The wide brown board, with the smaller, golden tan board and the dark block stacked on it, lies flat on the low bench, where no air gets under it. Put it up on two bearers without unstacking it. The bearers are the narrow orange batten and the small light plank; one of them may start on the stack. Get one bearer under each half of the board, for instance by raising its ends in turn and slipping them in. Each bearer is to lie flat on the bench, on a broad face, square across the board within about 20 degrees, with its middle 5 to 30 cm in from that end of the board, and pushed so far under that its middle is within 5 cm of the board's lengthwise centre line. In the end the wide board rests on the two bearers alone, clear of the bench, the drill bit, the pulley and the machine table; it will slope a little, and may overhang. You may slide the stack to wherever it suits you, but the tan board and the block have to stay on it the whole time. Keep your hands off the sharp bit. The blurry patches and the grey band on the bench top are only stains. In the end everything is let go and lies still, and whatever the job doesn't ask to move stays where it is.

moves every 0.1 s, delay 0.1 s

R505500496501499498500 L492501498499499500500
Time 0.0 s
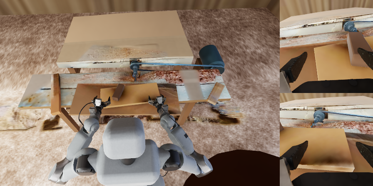C555 R531767434479530593598502521101e600773293 L427764428509528596600500491100e376774282

R510501491502498495500 L485502496
R518502484504497492500e535458480 L474503493498497500500e475473488
R522502480505496490500e540446474 L466503490497496500500e469464486
R521505480503496490500 L468502491497496501500
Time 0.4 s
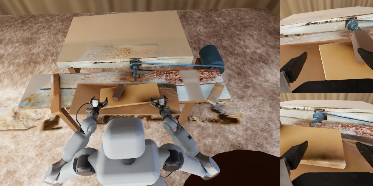C555 R536767430478527594597493524101e608764287 L420765426507530595600499494100e371769279

R521505480503496490495 L468503491497496500500
R523503479504495489495 L466503490496496500500e481467483
R524504478504495489500 L463503490496496500500e478461483
R525505478505496489500 L463503490497496501500
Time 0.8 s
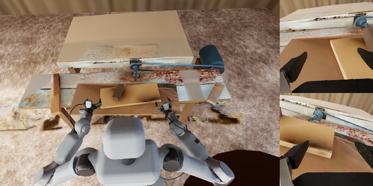C555 R545767422476524594593477530097e616747276 L407765423502535594600498499100e364758272

R526505477505496489500 L462505489496496500500
R528506478504497489500 L462505490496496500500e495479481
R529505479504497489500 L461504490497495501500e495478483
R528504479504496490500 L462504490496495501500
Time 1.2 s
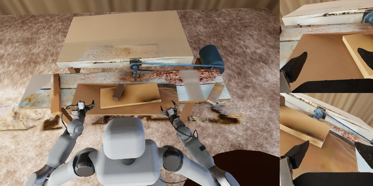C555 R554767414473520594586461533097e614739261 L393767419497539592600498504100e361749265

R529504479504497490500 L463505490496496500500
R529504479505497489495 L461503490497496499500
R528504479505497489495 L460504489497495499500e499485485
R529505479504497489500 L461503489497495500500e496480487
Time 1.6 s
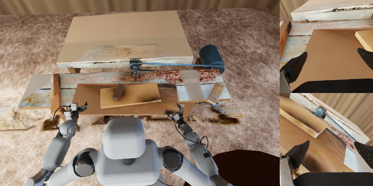C555 R563768405470517594576446535094e609735248 L378768415492543590600498509100e362746259

R528504479504496489500 L462504490496496501500
R528504479504496489500 L461505489496495500500
R529504480504497490500 L461504490496495499500
R526505483505497490495 L463504490496496499500e497481492
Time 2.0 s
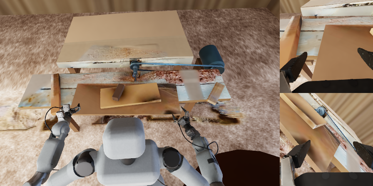C555 R573768397466515593565432535092e604731240 L364769411487548587599499515100e362741254

R523506486506497489495 L461503490497495500500e495476492
R521507488506497490500 L461504489496495501500
R517507494506496491500 L463505489496496500500
R513508499507496491500 L462503489497496500500
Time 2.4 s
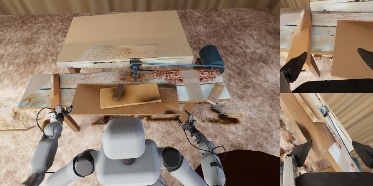C555 R581770392462513592552421532088e601732237 L350771407483552584598499521100e361736252

R510508501507496491500e498519506 L461504489497495500500e496481496
R509509502507496491495 L461504489496495500500e494476498
R510509503508496491495 L463504489496496500500
R509509503508496492500 L466504490496496500500
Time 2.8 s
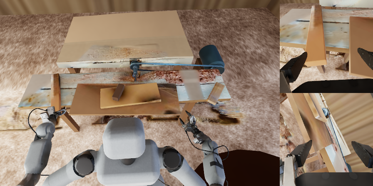C555 R584773392457509590537411527085e601738240 L336772403478556580596500526100e360730251

R510510503509495491500 L473503492497497500500e496485501
R511512503510494489500e535468527 L479502494498498500500e495481501
R507512501504496492500 L487502496
R506516498503496492494 L494501498
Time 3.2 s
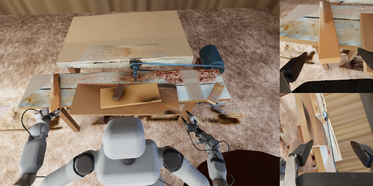C555 R587776393451503587523404516083e607737247 L326773400475558577595501530100e359726251

R506513500507495491494e515491519
R507511502506496493500e516490521 Le497486501
R507510501504497494500 Le497483501
R506510500504497494500 L500502499
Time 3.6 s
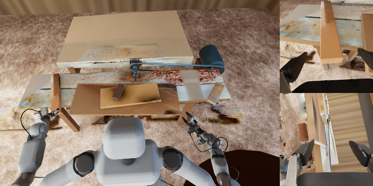C555 R589780393446501584511401509078e613732254 L325772400476558577595500530100e358723251

R506507502505497494500e512491517 L499502499
R505505502504497494500e515483521
R503509500502497494500 Le498489501
R504509499503497495500 Le498487502
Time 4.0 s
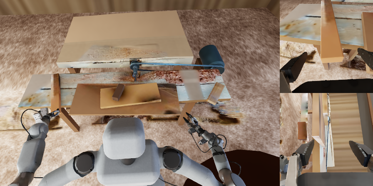C555 R590782394443500582503400502078e617729260 L325773399475559577595500530100e358721251

R503505500502498497500e508491513
R503501502e507489510
R500503499
hold
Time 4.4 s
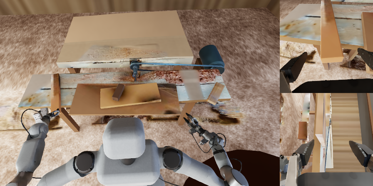C555 R591783394441501581499400500078e619727264 L325773399475559577595501530100e357718251

hold
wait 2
R498504502 L499502504
R496508505 L498505508
R492512511e511489526 L496511516
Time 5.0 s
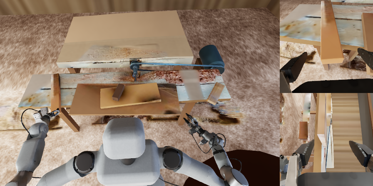C555 R591785394441501581499400500078e620727265 L325773400475558577595501530100e357717253

R489515515e514487536 L493515522
R484517516499499500494 L491517526
R485513518499500500494 L490519526
R485505520500500500488 L490519527499499500500
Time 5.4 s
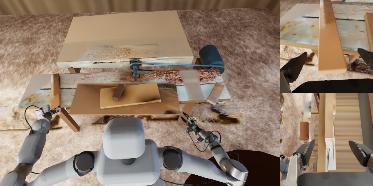C555 R586790400441501581499400500075e623724276 L323778410476558578595500530100e353715262

R485502519500500500491e505495525 L490519525
R490500511500500500493e504493520 L493512515
R490499509500499500494 L494513510
R491501510500499501495 L495513512
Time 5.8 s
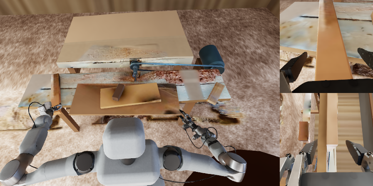C555 R582791407442501581499400500064e625723284 L320784419475559577595500531100e349713273

R492499510 L497512510
R495499507 L497511506
R497500505 L497511504
R497500504 L498510504
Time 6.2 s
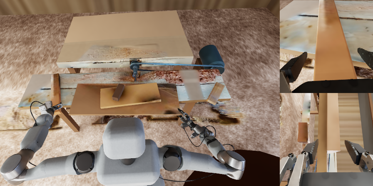C555 R579791410441500581499400500060e625724287 L318788422475559577595500531100e348712279

R498499503 L498509503
L499508503
L499508503
Re501496504 L499507502
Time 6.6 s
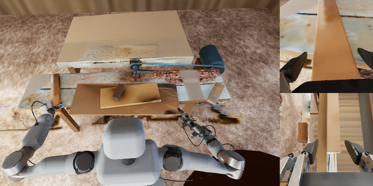C555 R579791410441501581499400500060e625724287 L318790424475559577595500531100e348711282

Re501495504 L499506502
L500506502
R500499500500500500460 L500504501500500500460
R500499500500500500460 L500503499500500500460
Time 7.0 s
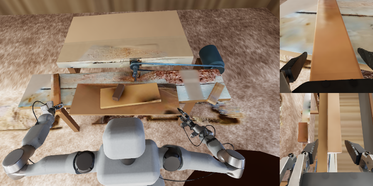C555 R579791410441501581499400500055e625723288 L317792425475559577595501531097e348710284

R499499500500500500460 L500502499500500500460
R499499500500500500469 L500501499500500500460
R499499500500500500480 L500501499500500500460
R499499500500500500481 L500501499500500500460
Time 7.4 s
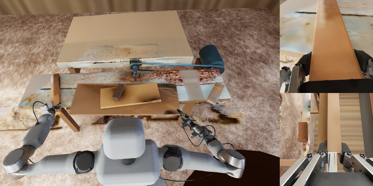C555 R579791410441501581499400500020e626723288 L317792425475558577595500531070e348710285

R499499500500500500481 L500501499500500500460
hold
hold
hold
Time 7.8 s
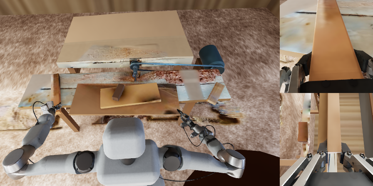C555 R579791410441501581499400500020e626722288 L317792425475558577595500531070e348710284

hold
R499495501 L500498499
R499491501 L500496498
R499486501501500499490 L501489497
R500481502501500498490 L501483497501500500490
R500477503 L503476496
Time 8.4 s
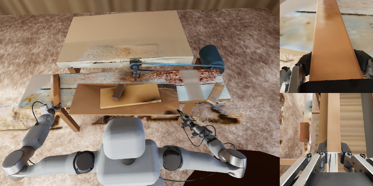C555 R579790409441504581497400503021e626720287 L317792423475559576595500531070e348711282

R500474504503500499490 L504471495504500501490
R500475505503500500490 L505469498505501501490
R501476505504500500490 L506472500504501501490
R501477506504500501490 L505477501504501501490
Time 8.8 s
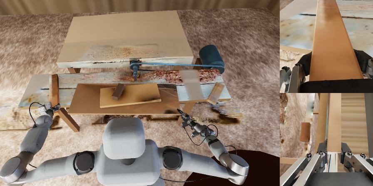C555 R579787409441508580494400505021e625721280 L319786419475559577595500531070e349712275

R501479506504501501490 L504479502504501501490
R501480506504501501490 L502481502503501501490
R501477506504501501490e500496498 L503480502503501501490
R501475507504500501490e500496497 L504479501504501501490
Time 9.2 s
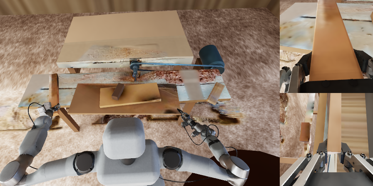C555 R578786408441509580493400505021e624721278 L320782417475558578595501530070e350713271

R501477508504501501490 L503483503503501501490
R501479507505501501490 L501487505
R501481506505501502490 L500488507
R501481507505500502490 L500488507
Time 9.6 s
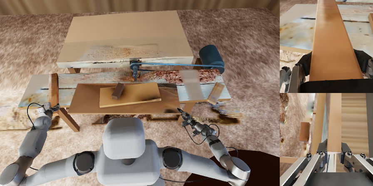C555 R578784408441509580492400506021e624720277 L321781416475557578595501530070e350714269

R501481507505500502490 L500488507
R501481507505501502490 L500488506
R501482506504501502490 L500488506
R501482506504501502490 L499488506
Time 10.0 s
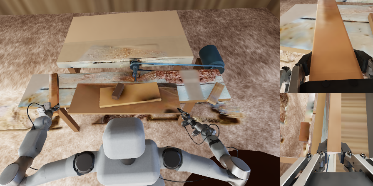C555 R578784409441509580492400505021e624720277 L321781416476557578596501530070e350714269

R501482507504500502490 L499488506
R501482507505500502490 L500488506
R501482507505501502490 L500488506
R501481507505501502490 L499489506
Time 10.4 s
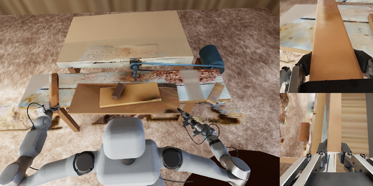C555 R578784408441509580492400506021e624720277 L321780416476557578596501529070e350714269

R501481507505501502490 L499489506
R501481507504501502490 L499489506
R501481507504501502490 L500489506
R501481507505501502490 L500489506
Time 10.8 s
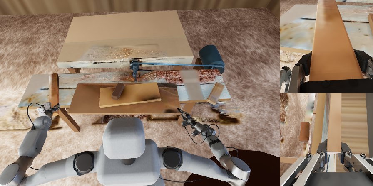C555 R578784408441509580492400506021e624720277 L321780416476557578596501529070e350714269

R501482507505500502490 L500490505
R501482507505500502490 L499491505
R501481507505501502490 L500491505
R501481507505501502490 L500492504
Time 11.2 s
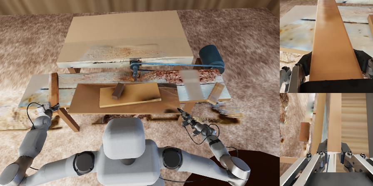C555 R578784409441509580492400505021e624720277 L321780416476557578596501529070e350714269

R501481507504501502490 L500492504
R501481507504501502490 L500492504
R501481507505500502490 L500492504
R501482506505500502490 L500492504
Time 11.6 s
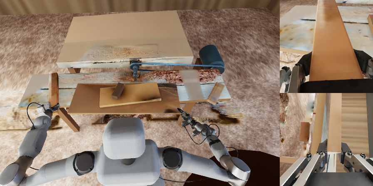C555 R578784409441509580492401506021e624720277 L321779417475557579596501529070e350714269

R501482506505501502490 L500494503
R501482507504501502490 L500497502
R501482507504501502490 L500498501
R501482507504501502490
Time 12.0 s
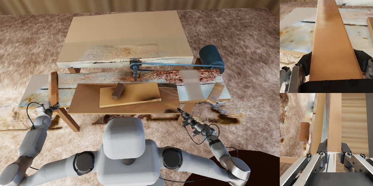C555 R578784409441509580492400505021e624720277 L321778417475556579596501529070e350714269

R501482507505501502490
R501482507505500502490
R501482507505500502490
R501481507505501502490
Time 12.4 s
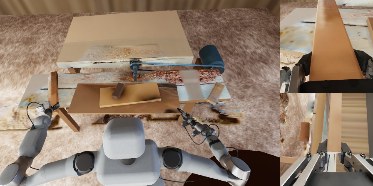C555 R578784408441509580492400506021e624720277 L321778417475556579596501529070e350714269

R501481506505501502490
R501481506504501502490
R501482507504500502490
R501482507505500502490
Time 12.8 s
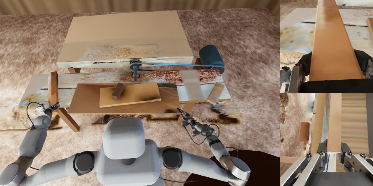C555 R578784408441509580492400506021e624720277 L321778418475555579596501529070e350714269

R501482507505501502490
R501482507505501502490
R501481507504501502490
R501481507504501502490
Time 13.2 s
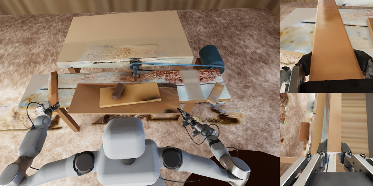C555 R578784408441509580492400505021e624720277 L321778418475555579596501529070e350714269

R501481507505501502490
R501482507505501502490
R501482507505501502490
R501481507505500502490
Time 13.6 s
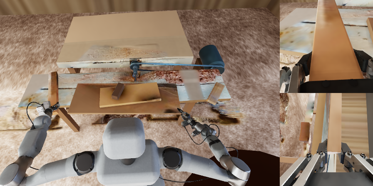C555 R578784408441509580492401506021e624720277 L321778418475555579596501529070e350714269

R501481507505500502490
R501481507505501502490
R501481507505501502490
R501481507505501502490
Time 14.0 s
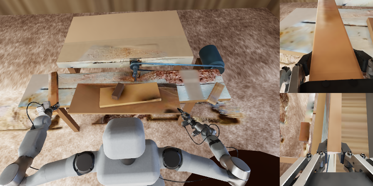C555 R578784408441509580492400505021e624720276 L321778418475555579596501529070e350714269

R500476507504500501490 L502499495500501500490
R500470507504500500490 L504497490500503500490
R500465507505501500490 L507493478500507499490
R499464506505501500490 L509489469501509499490
R499469506505501501490 L505492477501505500490
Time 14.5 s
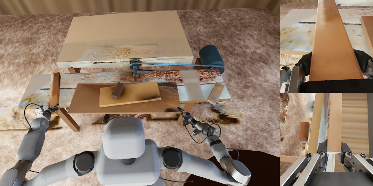C555 R578780409441511580489401506022e623720273 L323775412482555581598501522070e352716263

R499470507505500501490e500495498 L506494477500505500490
R499471506505500501490e500494498 L512493472500509499490
R499469507505500500490 L512492465500510499490
R499473506504501501490 L504495478500505500490
